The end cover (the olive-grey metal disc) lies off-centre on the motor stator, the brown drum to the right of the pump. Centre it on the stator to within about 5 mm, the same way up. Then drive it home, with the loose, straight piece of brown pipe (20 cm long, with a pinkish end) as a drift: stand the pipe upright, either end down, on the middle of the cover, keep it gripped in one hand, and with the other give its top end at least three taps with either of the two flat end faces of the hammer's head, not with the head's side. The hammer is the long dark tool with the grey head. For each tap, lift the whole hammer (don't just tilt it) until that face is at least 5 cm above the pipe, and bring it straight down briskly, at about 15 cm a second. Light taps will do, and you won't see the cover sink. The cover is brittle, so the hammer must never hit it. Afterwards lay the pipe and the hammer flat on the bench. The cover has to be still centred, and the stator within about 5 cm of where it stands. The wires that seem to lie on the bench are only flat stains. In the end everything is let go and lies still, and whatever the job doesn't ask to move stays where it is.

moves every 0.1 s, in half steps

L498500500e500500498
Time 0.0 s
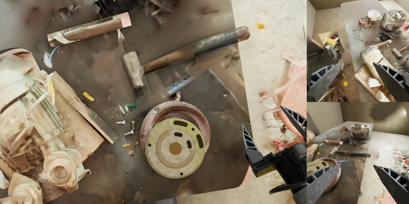C591 R560674240467557575591499541082e617611127 L407646242503583555599502490083e383582132

L494500499e499502496
L488498498502498498500e497506490
L480498497504496499500e498510484
L476496497506496499500e497514481
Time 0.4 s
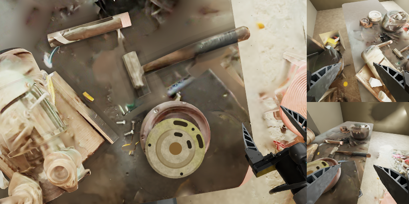C591 R560674240467557575591499541082e617611127 L404646242503583556600502492083e383583130

L476496497507498497500e497518479
L478498497507498495500e495522477
L478502499507496493500e495526479
L484504500507498493500e495530479
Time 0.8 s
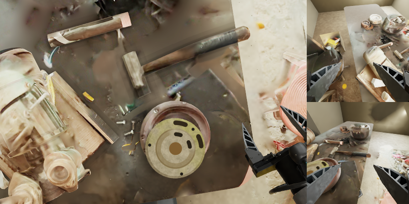C591 R560674240467557575591499541082e617611127 L400647241505580560600499493083e382588126

L490506503509500493500e497534481
L499506506509504491500e496540485
L511508510510506489500e495544491
L520510513510508489500e496544497
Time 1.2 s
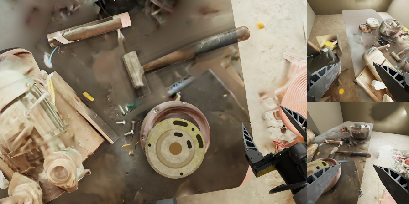C591 R560674240467557575591499541082e617611127 L401649242512576564599494489083e381595124

L534510517509512491500e497544506
L547508523509516493500e498544516
L560504529509520493500e498542526
L570504531509522493500e499538532
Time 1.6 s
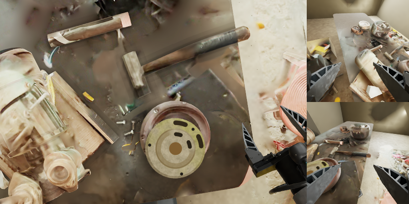C591 R560674240467557575591499541082e617611127 L411652246523572566597491476083e381603127

L578502532508526497500e500530538
L584498531508528501500e501522547
L587494529508530503500e503514551
L587490527509532507500e504506553
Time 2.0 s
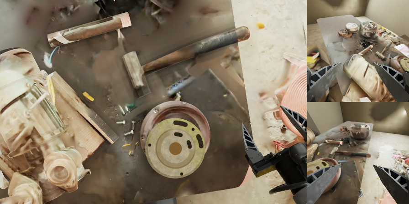C591 R560674240467557575591499541082e617611127 L428652251535569563590493457083e381608136

L584490522508532511500e506496555
L580490518506532513500e506488555
L571490514506532517500e508478556
L561490513507530521500e509472552
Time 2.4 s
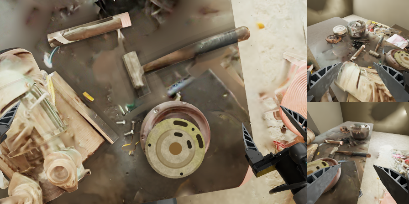C591 R560674240467557575591499541082e617611127 L443652254541571557578504438083e383605147

L549492509507528523500e511466548
L537494507504526525500e512460542
L523494505504524525500e513458536
L513492506504520525500e512456530
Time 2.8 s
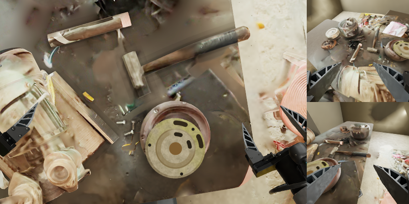C591 R560674240467557575591499541082e617611127 L450651254538577552564519425083e385598154

L503494505502516525500e513456524
L497494504502514525500e511458520
L491494505503512523500e510464514
L487494504501510518500e509468509
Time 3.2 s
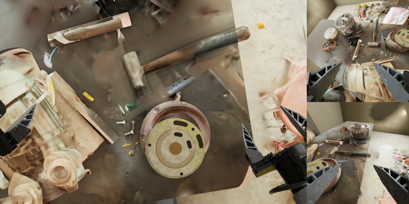C591 R560674240467557575591499541082e617611127 L449651254531581549553528420083e387591158

L487494504502506514500e507474507
L490494503503504510500e506480503
L494496501501502506500e504488503
Le502494502
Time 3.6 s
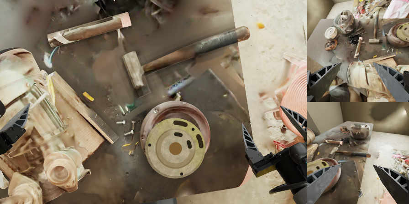C591 R560674240467557575591499541082e617611127 L447650255527583549548532419083e388587159

hold
hold
hold
hold
R489502494492506499484
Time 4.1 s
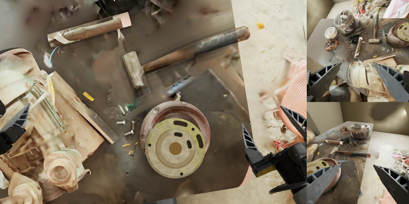C591 R560674240467557575591499541082e617611127 L447650255527583549548533419083e388587159

R477504489484512498484
R456502481476514497490
R449504476470516496500
R441500477470516496500
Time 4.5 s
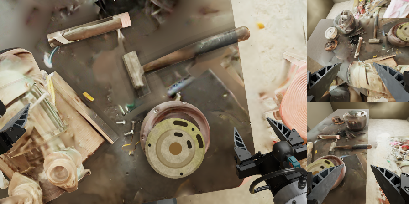C591 R554677235480573566597504525066e619610138 L447650255527583549548533419083e388587159

R442500479470516496500
R442500479471514494500
R444500480469516493500
R443504475473512492500
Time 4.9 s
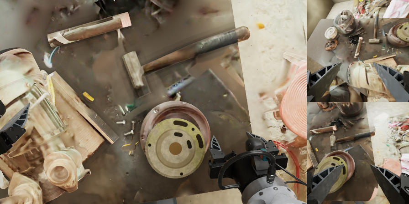C591 R544678229490587548599507509066e618601164 L447650255527583549548533419083e388587159

R447508474479508491500
R449516462483506493500
R450520456487504494500
R451524450486504496500
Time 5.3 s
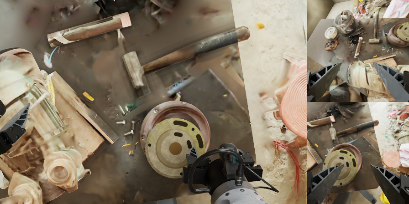C591 R535681224496592539600504501066e609592183 L447650255527583549548533419083e388587159

R449526446486504496500
R449526446486506496500
R451524448486504498500
R466516467490500499500
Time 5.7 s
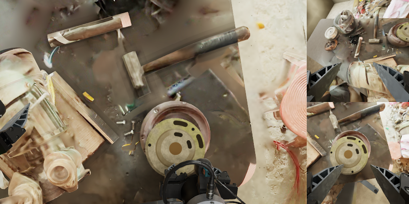C591 R525686213499595530600502495066e597591197 L447650255527583549548533419083e388587159

R475512474492502499500
R475512474492504499500
R475512474492502499500
R481512481494502497500
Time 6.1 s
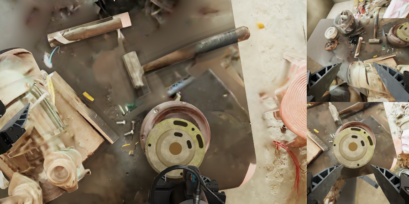C591 R521688208501597525600501492066e591592203 L447650255527583549548533419083e388587159

R488508488
R487506490498500500500
R490504488496502499500
R491504491
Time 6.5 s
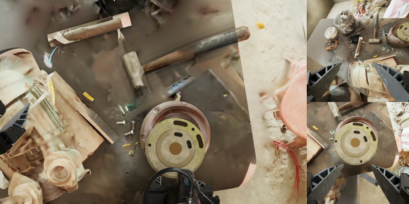C591 R519689205502597523600500491066e588593205 L447650255527583549548533419083e388587159

R491504493
R493506493498502500500
R493506493
R493504493
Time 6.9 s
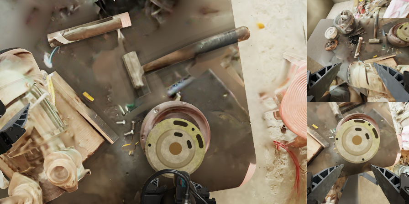C591 R517690204502598522600500490066e586594206 L447650255527583549548533419083e388587159

R495502495498500500500
Re502512500
Re504510499
hold
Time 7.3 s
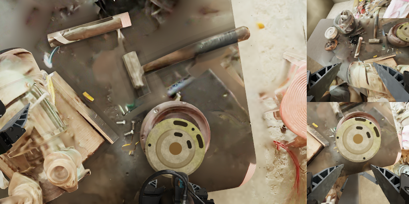C591 R517690203502598521600500490066e585595207 L447650255527583549548533419083e388587159

hold
hold
R502510502
R502518502
R503526507
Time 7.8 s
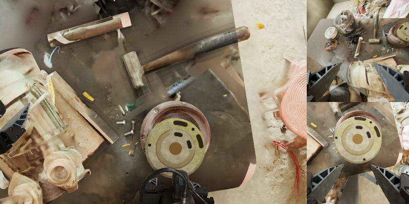C591 R517691204502598521600500490066e585596207 L447650255527583549548533419083e388587159

R503528510
R503520508
R503510510
R502502514
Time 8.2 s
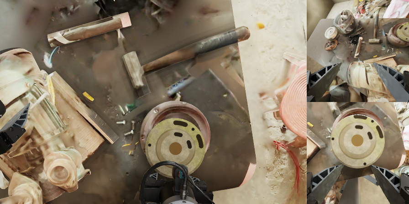C591 R517695206502598521600500491066e585598207 L447650255527583549548533419083e388587159

R502500516
R502500516
R500500514
R500500514
